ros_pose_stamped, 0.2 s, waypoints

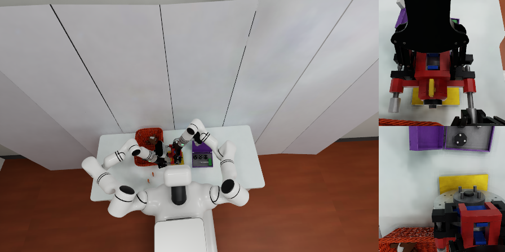R 345 29 180, -3 38 -93, -100 -8 0, 54. L 279 96 155, 4 -40 -91, -100 -8 -1, 17. Camera -178 -34 1420, 50 -3 -87, -7 -100 0
right_pose: {position: {x: 0.3452, y: 0.0294, z: 0.1798}, orientation: {x: -0.720, y: 0.666, z: 0.140, w: 0.133}}
right_gripper: {position: 0.0539}
left_pose: {position: {x: 0.2790, y: 0.0958, z: 0.1551}, orientation: {x: 0.717, y: -0.665, z: 0.154, w: 0.138}}
left_gripper: {position: 0.0169}

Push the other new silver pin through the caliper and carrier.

right_pose: {position: {x: 0.3450, y: 0.0299, z: 0.1801}, orientation: {x: -0.724, y: 0.663, z: 0.137, w: 0.132}}
right_gripper: {position: 0.0134}
left_pose: {position: {x: 0.2786, y: 0.0811, z: 0.1552}, orientation: {x: 0.714, y: -0.668, z: 0.153, w: 0.139}}
left_gripper: {position: 0.0113}
